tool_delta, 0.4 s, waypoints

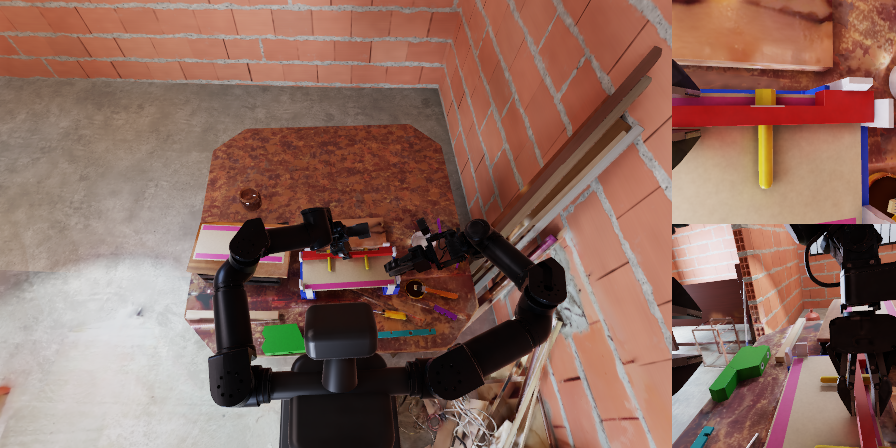R 166 1066 438, -89 41 -21, 42 91 -3, 28. L 34 1232 575, 34 94 3, 6 1 -100, 25. Camera 1328, -1 87 50, 100 1 0

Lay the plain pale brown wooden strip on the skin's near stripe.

R500500500500500500501 L501501495499500500503
